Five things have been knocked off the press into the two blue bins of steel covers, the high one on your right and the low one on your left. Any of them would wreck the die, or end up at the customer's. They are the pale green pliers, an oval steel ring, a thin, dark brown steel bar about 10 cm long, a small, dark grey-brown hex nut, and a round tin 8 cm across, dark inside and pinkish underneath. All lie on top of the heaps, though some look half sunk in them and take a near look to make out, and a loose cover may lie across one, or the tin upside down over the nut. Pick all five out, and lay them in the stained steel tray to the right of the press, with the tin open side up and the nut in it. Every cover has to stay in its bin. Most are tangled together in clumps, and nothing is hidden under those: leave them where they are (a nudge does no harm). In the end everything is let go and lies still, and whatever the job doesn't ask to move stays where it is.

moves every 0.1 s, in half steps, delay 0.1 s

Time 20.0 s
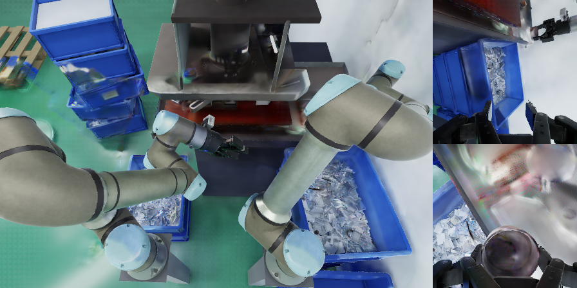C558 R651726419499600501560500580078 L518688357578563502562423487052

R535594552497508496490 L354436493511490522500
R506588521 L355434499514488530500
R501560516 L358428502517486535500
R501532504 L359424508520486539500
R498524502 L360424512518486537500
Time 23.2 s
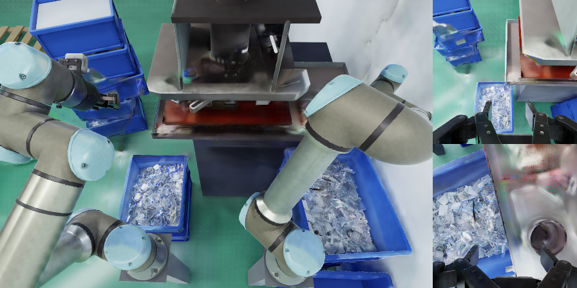C558 R649725403500600499524501597088 L421635366500587549600501499052

R458538362500434500500
R462568373500436500500
R466582380500436498500
R469598388500438500500
R471600389500438500500
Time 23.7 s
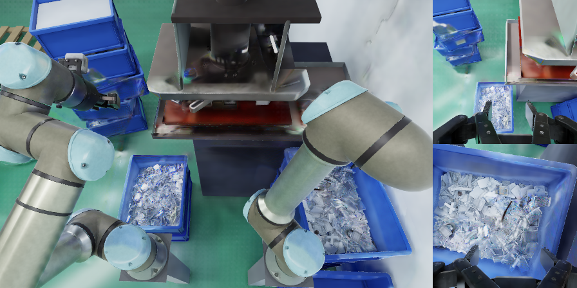C558 R640738372500600500472500596088 L421635366500587549600501499052

R470604392500438500500
R469604390500438500500
R469604390500438500500
R469604390500438500500
R469606390500438500500
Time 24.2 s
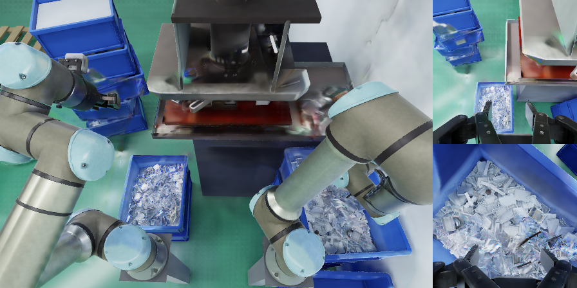C558 R633762347501600500429501571088 L421635366500587549600501499052

R469606390500440502500
R470608392500440502500
R469610396500438500500
R472612422500454500500
R477612446500470500500
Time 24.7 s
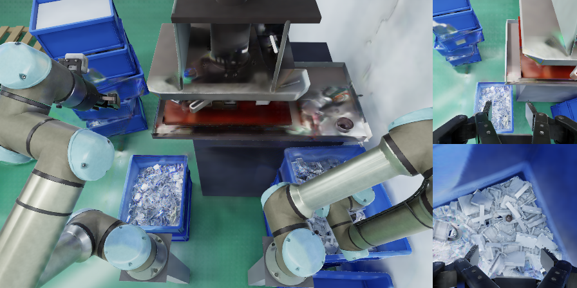C558 R626789320500600500403500525088 L421635366500587549600501499052

R485588477500490500500
R492566489
R498530500
R500514500
hold
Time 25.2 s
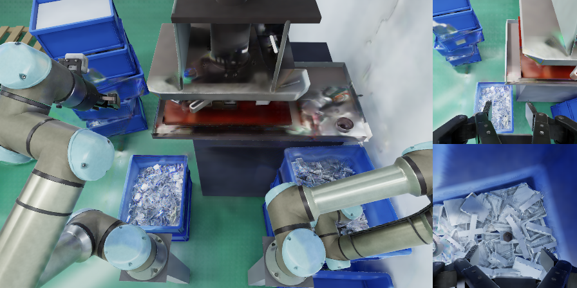C558 R624803317500600500402500521088 L421635366500587549600501499052

hold
R502510500500496500460
R502520498500492500460
R502530498500488500460
R500530498500488500460
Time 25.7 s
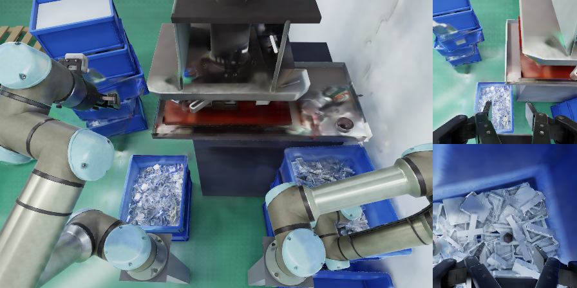C558 R624805317500600500402500518064 L421635366500587549600501499052

R500530498500488500473
R500530498500488500483
R502532498500488500500
R502532498500490500500
R502530498500494500500
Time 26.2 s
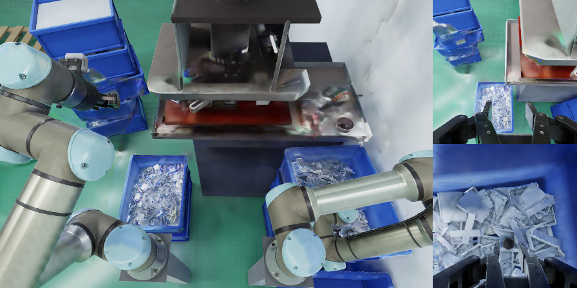C558 R623813317500600500400500507029 L421635366500587549600501499052

R500528500
R500520500
R502512500
R502504500
R502504500
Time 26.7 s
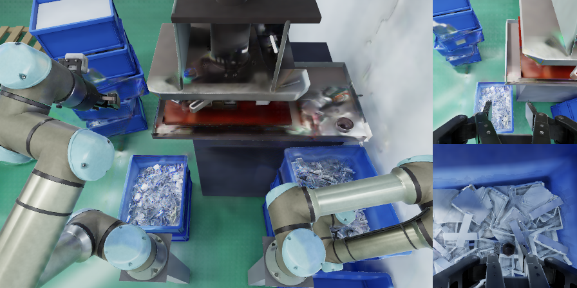C558 R624817316500600500400500506029 L421635366500587549600501499052

R500504500
R502506502
R502506502
R502506502
R500504500
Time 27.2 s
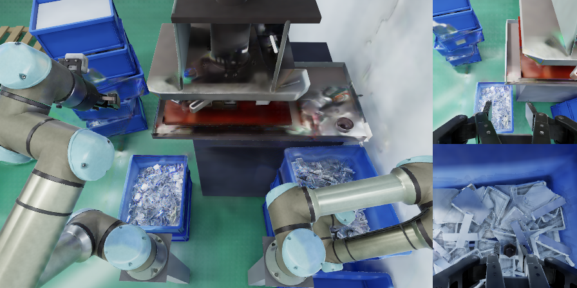C558 R624818316500600500400500506029 L421635366500587549600501499052

R500504500
hold
hold
hold
hold
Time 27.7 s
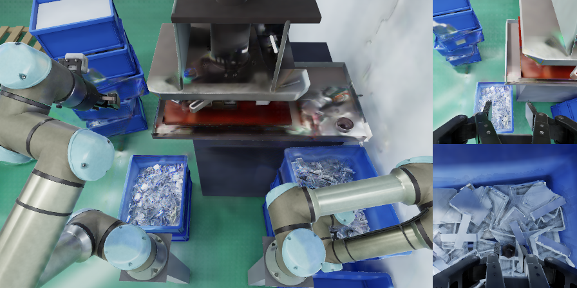C558 R623818316500600500400500506029 L421635366500587549600501499052

R502500500500500500471
R502500500500500500471
R500500500500500500473
R500500500500500500481
R500500500500500500482
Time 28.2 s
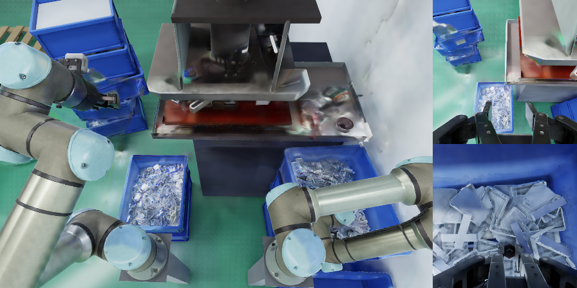C558 R624818316500600500400500506019 L421635366500587549600501499052

R500500500500500500482
R500500500500500500514
R500500500500500500511
R500500500500500500511
hold
hold
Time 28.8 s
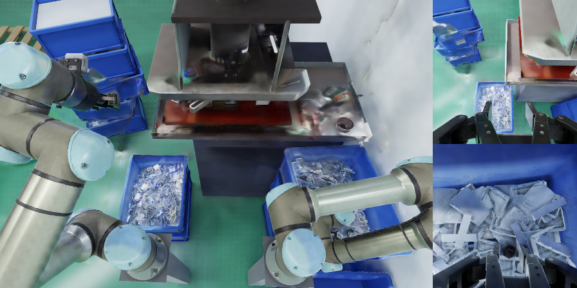C558 R624818316500600500400500506030 L421635366500587549600501499052

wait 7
R500502502
hold
R500504502
hold
hold
hold
hold
R498500500500500500471
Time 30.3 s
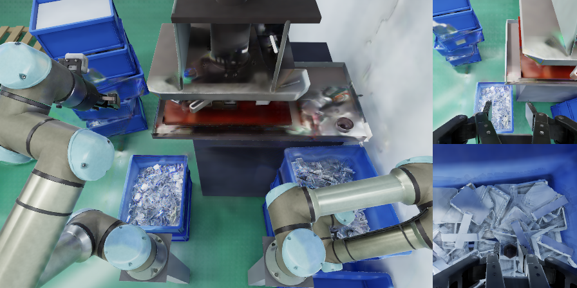C558 R624819317500600500400500506030 L421635366500587549600501499052

R498500498500500500471
R500500498500500500472
R500500498500500500482
R500500500500500500482
R500500500500500500482
R500478502
R502458502
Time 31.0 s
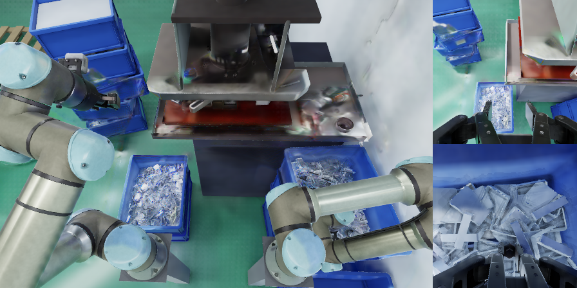C558 R624819316500600500400500506019 L421635366500587549600501499052

R509418516
R514396530
R523376561
R527380580
R530380598
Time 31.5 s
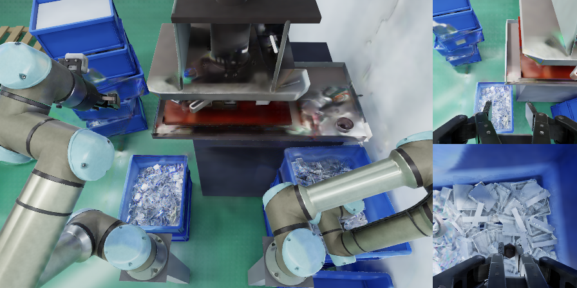C558 R626798324499600500400499506019 L421635366500587549600501499052

R532382598
R532382600
R532384600
R532384600
R532384600
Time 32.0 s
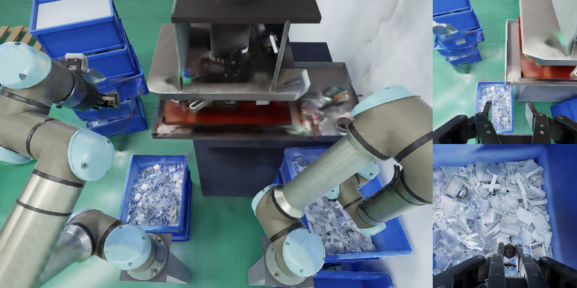C558 R632772346499600500400499506019 L421635366500587549600501499052

R532382600
R530382600
R530382598
R530382600
R533386603
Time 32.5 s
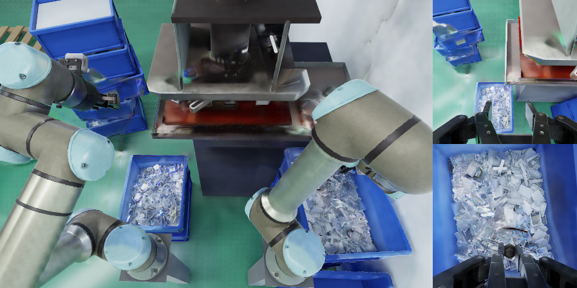C558 R639746368500600500400500506019 L421635366500587549600501499052

R534390607
R536412619
R541432630
R545466640
R547484643
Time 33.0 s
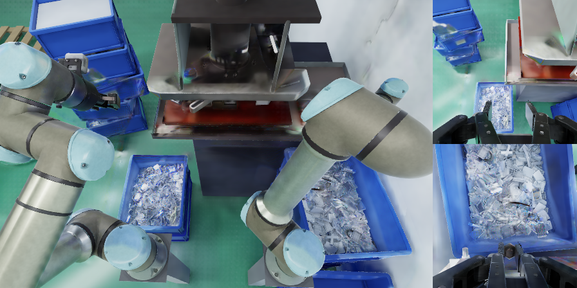C558 R647725395500600500400500506019 L421635366500587549600501499052

R545518640
R542538634
R525572593
R512592557
R502582520
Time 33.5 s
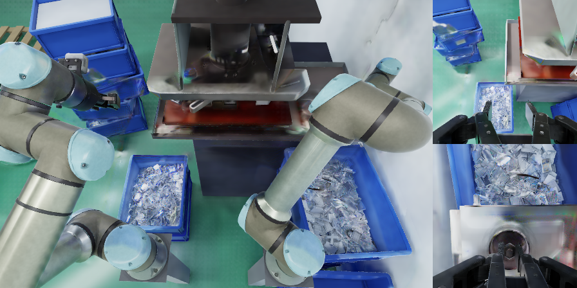C558 R656732423500600500400500506019 L421635366500587549600501499052

R501556514
R502526508
R501520504
R502510502
R500506500
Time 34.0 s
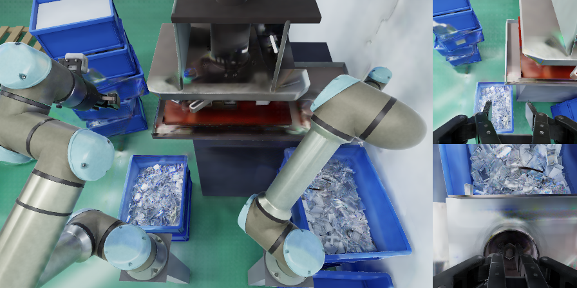C558 R656743426500600500400500506019 L421635366500587549600501499052

R500502500
hold
hold
hold
R500498502500500500514
R500498502500500500514
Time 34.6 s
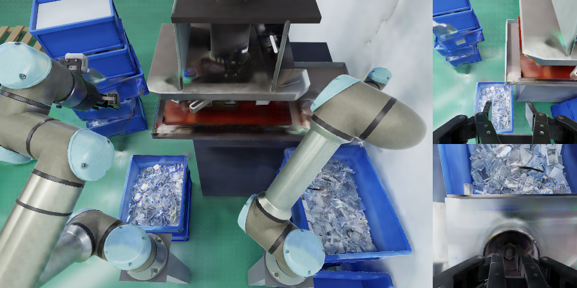C558 R656743426500600500400500506019 L421635366500587549600501499052

R500478500500500500514
R500458500500500500507
R499416486500484500500
R499390476500470500500
R480406431502452500500
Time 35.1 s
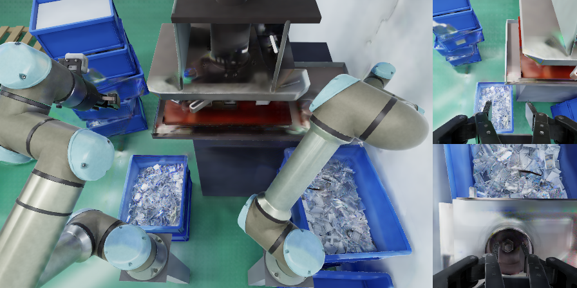C558 R656734424500600500400500501033 L421635366500587549600501499052

R459442396502444500500
R440478367502440500500
R438490368500440500500
R440526373500436500500
R446554382500432500500
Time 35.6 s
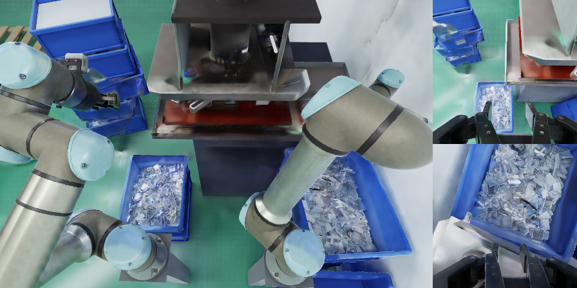C558 R644726396499600500412499452033 L421635366500587549600501499052

R459596408502432500500
R469618429502436500500
R478638451500440500500
R481642457500442500500
R484646462500444500500
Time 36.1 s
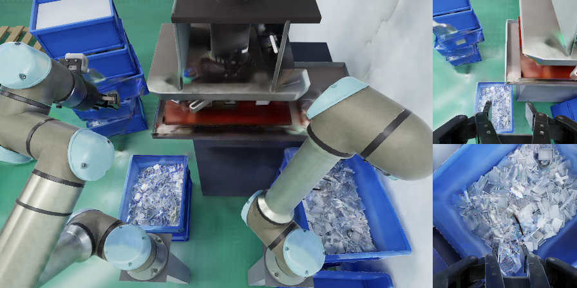C558 R636753380500600500447500415033 L421635366500587549600501499052

R484646460500444500500
R484644462500444500500
R484646462500442500500
R489634474500460500500
R491624484500478500500
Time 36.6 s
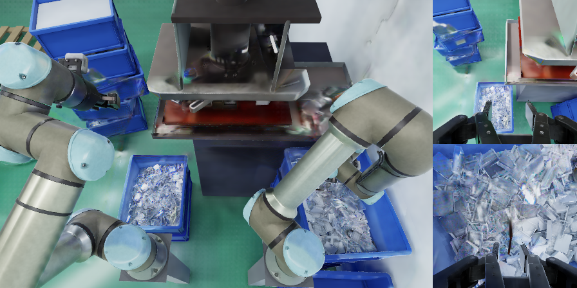C558 R633786372500600500488500401033 L421635366500587549600501499052

R496588493
R499564496
R502528502
R502512502
hold
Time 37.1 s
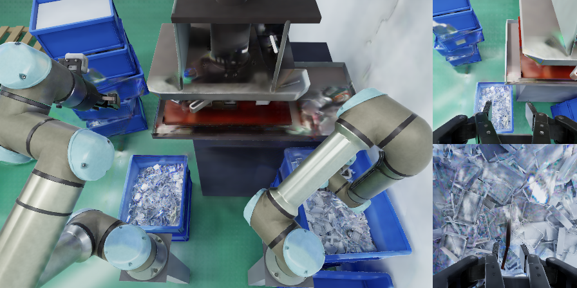C558 R632799371500600500490500400033 L421635366500587549600501499052

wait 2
R502514500
R502530500
R500552500
R498558500
R498552500
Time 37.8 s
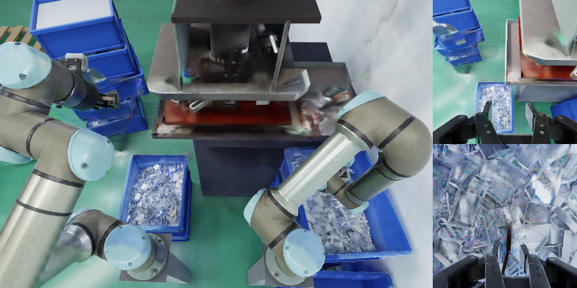C558 R632805371500600501490501400033 L421635366500587549600501499052

R498538500
R500522500
R500512500
R500506500
R498504500
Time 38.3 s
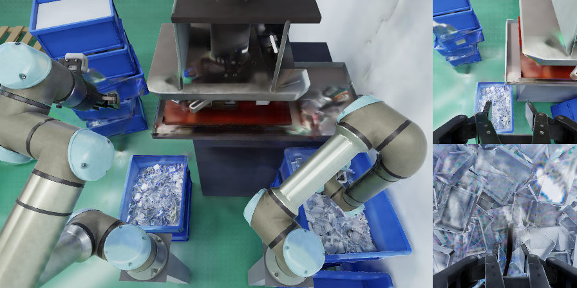C558 R632812371500600500490500400033 L421635366500587549600501499052

R498506500
R500506500
R500506500
R500506500
R500506500
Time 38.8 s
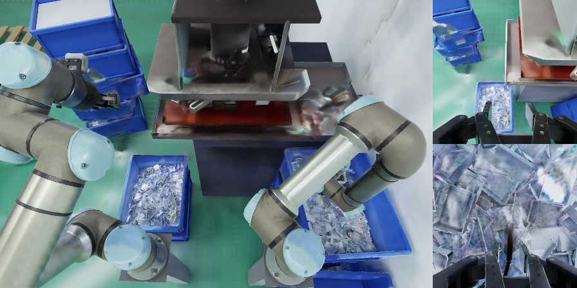C558 R632813371500600500490500400033 L421635366500587549600501499052

R500506500
hold
hold
hold
hold
R500500500500502500468
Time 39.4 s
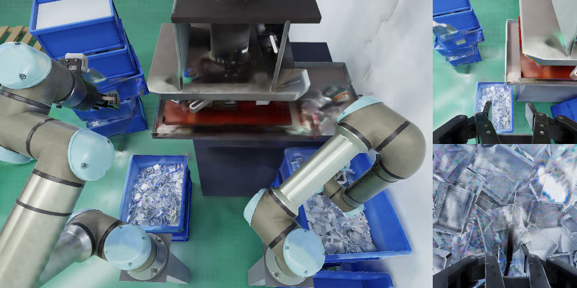C558 R632814371500600500490500400033 L421635366500587549600501499052

R500500500500502500468
R500500500500502500469
R500500500500500500485
R500500500500500500492
R500500500500500500492
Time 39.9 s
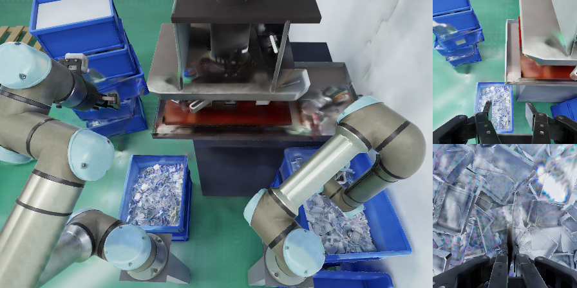C558 R632814371500600500490500401009 L421635366500587549600501499052

R500480500498500500492
R500458500
R499416506
R498392511
R500364520
R499356525
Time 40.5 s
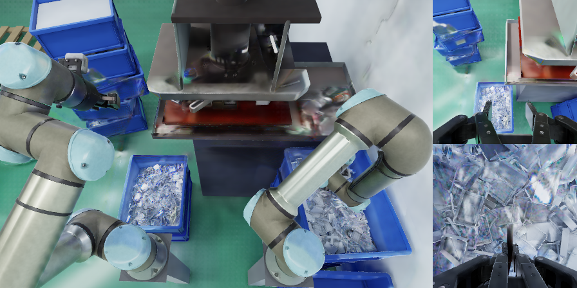C558 R632795372500600500490500401009 L421635366500587549600501499052

R498350531
R496350531
R497350533
R497350533
R497350537
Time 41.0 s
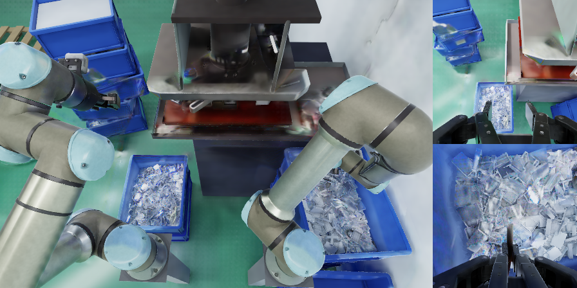C558 R632765379499600499490499401009 L421635366500587549600501499052

R497352537
R497358556
R494368571
R490394602
R488414621
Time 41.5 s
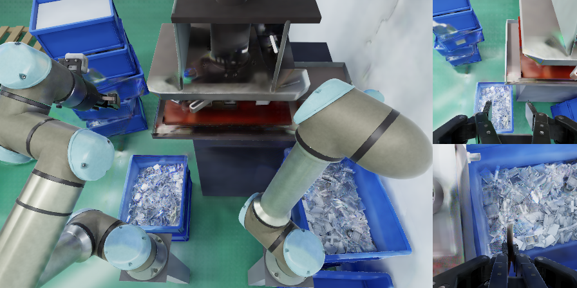C558 R631730394500600500490500401009 L421635366500587549600501499052

R487450639
R486474644
R485496648
R484500650
R486504650
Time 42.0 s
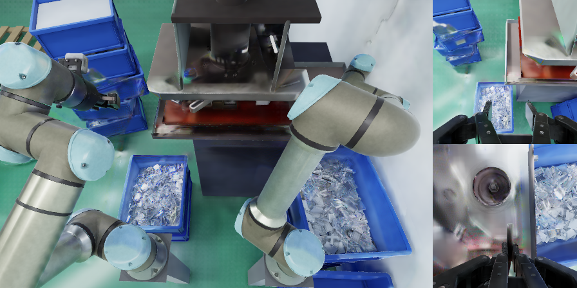C558 R628724424500600500490500401009 L421635366500587549600501499052

R486504650
R487526639502500500492
R486548631
R491580586
R494592552
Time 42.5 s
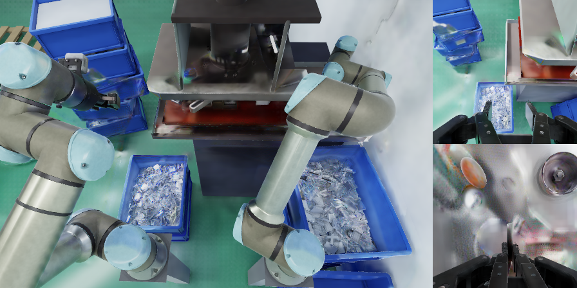C558 R625729456500600501490501401009 L421635366500587549600501499052

R499580516
R498554513
R499528504
R498522502
R498510500
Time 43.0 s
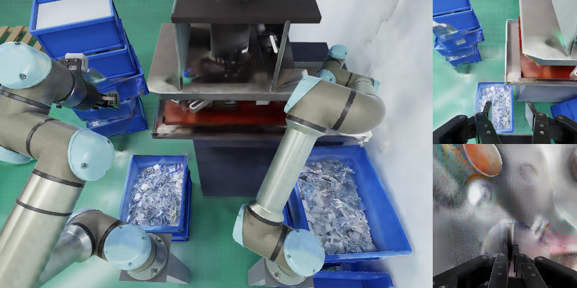C558 R625743461500600501490501401009 L421635366500587549600501499052

R498506498
hold
hold
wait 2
R498500500500500500521
R498498500500500500521
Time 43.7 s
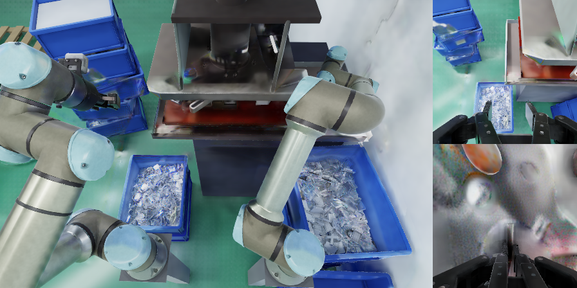C558 R625744460500600501490501401009 L421635366500587549600501499052

R500478500500500500521
R502456498500500500511
R502414487500502500500
R503388475500506500500
R518406427500510500500
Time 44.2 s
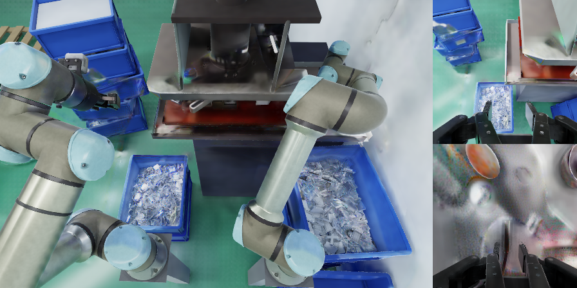C558 R625731458500600500488500401030 L421635366500587549600501499052

R532442387500512500500
R545476358500514500500
R547486358502512500500
R548496354500512500500
R548494354500512500500
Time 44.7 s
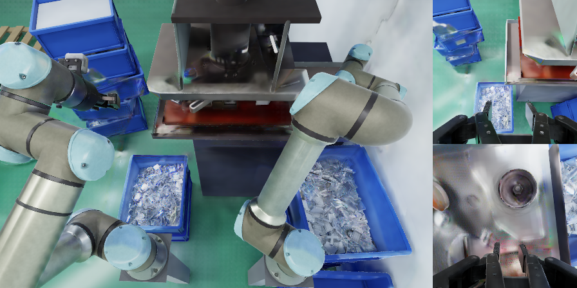C558 R632724432500600500480500402030 L421635366500587549600501499052

R548496354500512500500
R548500354502512498500
R548514356502512498500
R548524356500512500500
R545542362500512500500
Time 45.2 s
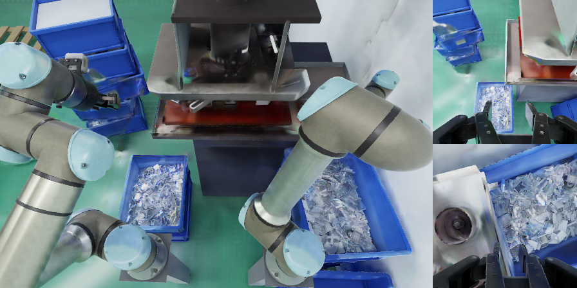C558 R643726398500600500470500405030 L421635366500587549600501499052

R544554365500512500500
R540572374500512500500
R540582376500512500500
R535592383500512500500
R536598385500512500500
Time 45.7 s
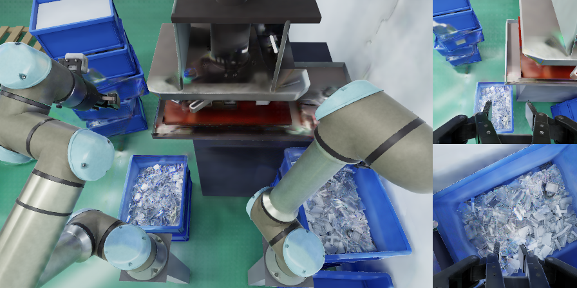C558 R653743365500600500460500408030 L421635366500587549600501499052

R534600387500512500500
R534600387500512500500
R534600387500512500500
R534600387500512502500
R534602385500512502500
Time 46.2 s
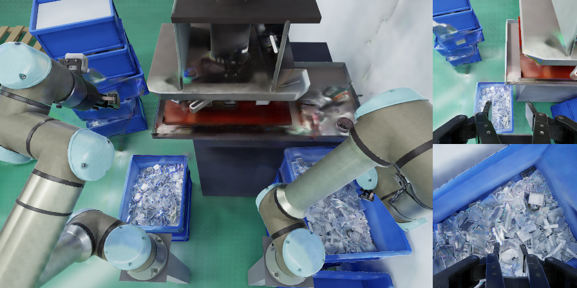C558 R661765339500600500452500412030 L421635366500587549600501499052

R532600387500512500500
R533604389500512500500
R531606392500512500500
R523610414500508502500
R518610437500506500500
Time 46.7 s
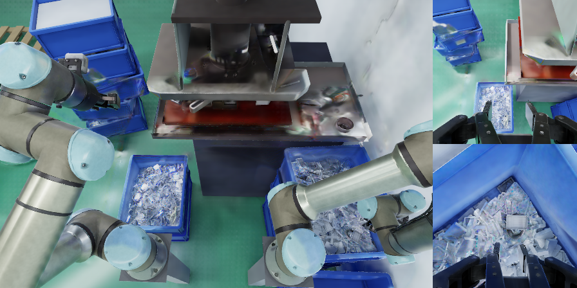C558 R668787317500600501444500417030 L421635366500587549600501499052

R508586468
R505564483
R501530494
R502514498
hold
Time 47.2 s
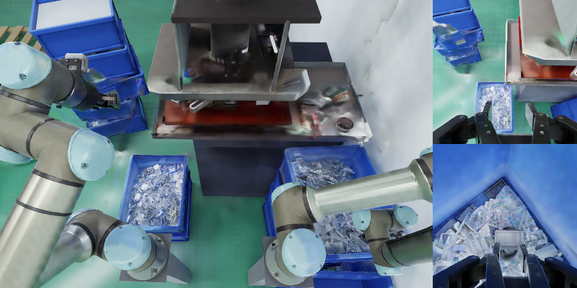C558 R669802310500600501443500418030 L421635366500587549600501499052

hold
hold
R500512500500500500540
R500524500500500500540
R502534500500500500540
R502536500500500500529
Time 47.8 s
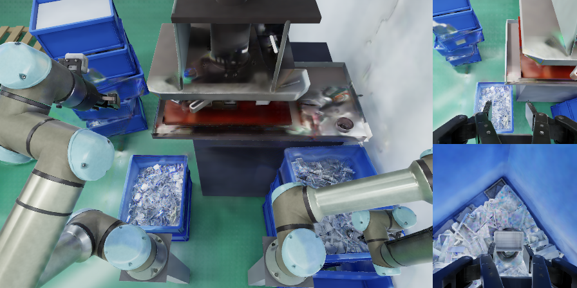C558 R669806310500600501443500418056 L421635366500587549600501499052

R502536500500500500517
R500536500
R500534500
R500532498
R500526500
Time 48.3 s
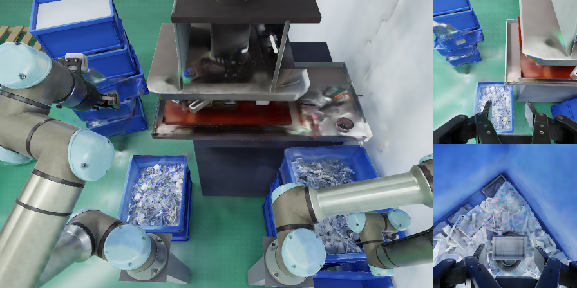C558 R669813310500600501443500418072 L421635366500587549600501499052

R502520500
R502514500
R500512500
R500510500
R500508500
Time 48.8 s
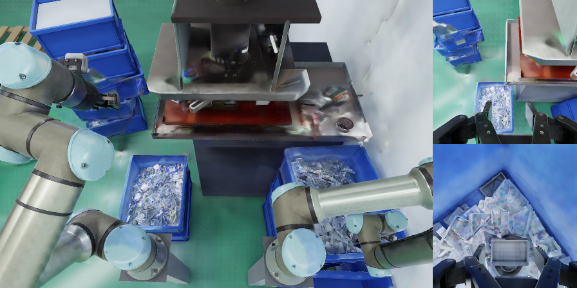C558 R669816310500600501443500418072 L421635366500587549600501499052

R502504500
hold
hold
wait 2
R500500500500500500460
R500500498500500500460
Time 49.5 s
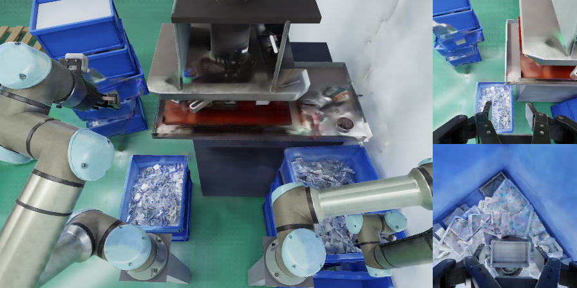C558 R669817310500600501443500418072 L421635366500587549600501499052

R500500498500500500460
R500500500500500500460
R500500500500500500460
R500500500500500500460
R498482500
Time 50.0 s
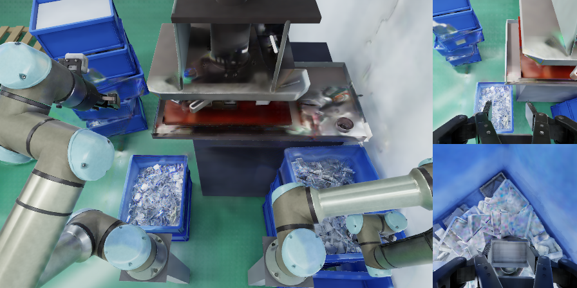C558 R669817310500600501443500418055 L421635366500587549600501499052

R496462503
R470444524
R446444546
R411464573
R399484584
